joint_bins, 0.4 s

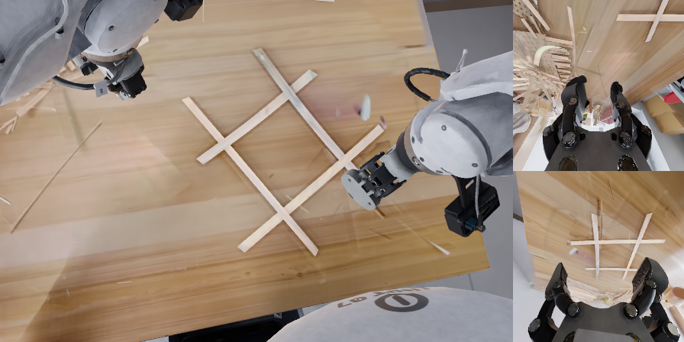R joints 47 -74 -68 -127 -123 -23 -20, 264 -171 129, -2 -1 -100, -51 86 0, 120. L joints -11 -54 21 -91 -1 -4 -69, 426 172 157, 0 0 -100, -85 -53 0, 40. Camera 181 160 857, 14 -20 -97, -17 -97 18

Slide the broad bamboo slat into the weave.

161 144 104 112 110 144 116 255 128 128 128 128 128 128 128 87
